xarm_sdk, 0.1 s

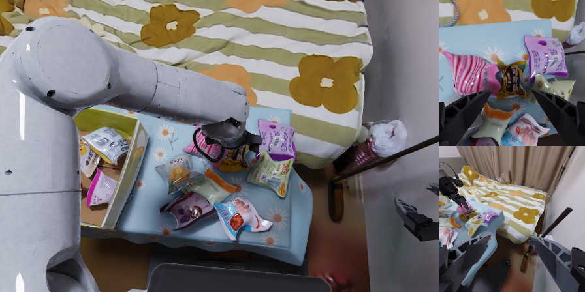R 259 -399 226, 75 34 -57, 42 -91 0, 79. L 386 -4 92, 8 -14 -99, -14 -98 13, 78. Camera 91 15 881, 35 3 -94, 9 -100 0
right.set_servo_cartesian([259.4, -398.7, 226.3, 179.5, -54.9, 25.0])
right.set_gripper_position(850)
left.set_servo_cartesian([386.2, -3.6, 92.1, 172.5, -5.8, -7.4])
left.set_gripper_position(842)

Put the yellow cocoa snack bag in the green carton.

left.set_servo_cartesian([389.1, -5.7, 81.4, 171.7, -6.7, -7.8])
left.set_gripper_position(789)
